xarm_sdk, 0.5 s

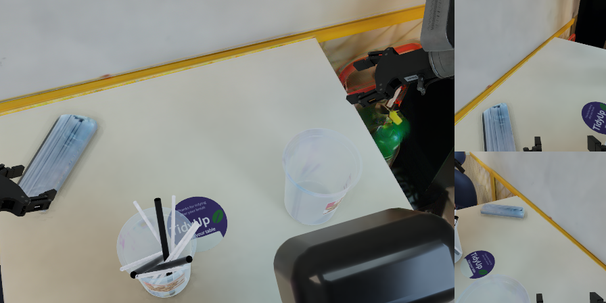R 434 -240 269, 46 56 -69, 83 -55 11, 64. L 425 316 240, 47 -56 -68, -80 -59 -7, 64. Camera -37 147 954, 50 -16 -85, -31 -95 0
right.set_servo_cartesian([433.8, -240.2, 268.8, 170.9, -45.7, 62.7])
right.set_gripper_position(850)
left.set_servo_cartesian([424.9, 315.8, 239.5, -174.3, -46.6, -57.8])
left.set_gripper_position(850)

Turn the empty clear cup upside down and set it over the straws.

right.set_servo_cartesian([402.7, -220.5, 278.1, 176.3, -35.4, 73.2])
left.set_servo_cartesian([392.6, 325.3, 247.3, -178.4, -37.3, -68.9])
